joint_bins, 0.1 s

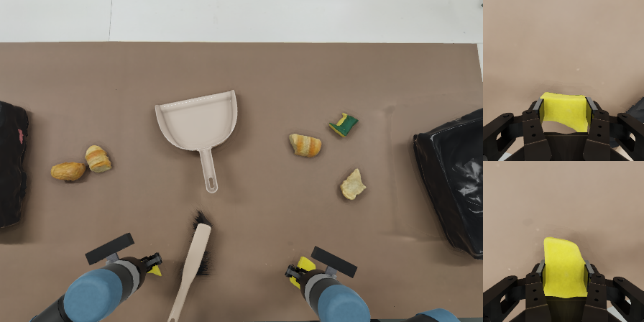R joints -162 -93 142 -139 -90 45, 277 -176 56, 0 0 -100, -46 -89 0, 42. L joints -231 -95 142 -137 -90 -77, 312 232 62, 0 0 -100, 44 -90 0, 47. Camera 449 2 874, 15 -2 -99, -2 -100 2

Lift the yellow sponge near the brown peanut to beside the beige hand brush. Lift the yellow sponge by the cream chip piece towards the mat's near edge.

128 131 129 124 128 128 223 128 134 130 120 127 128 22
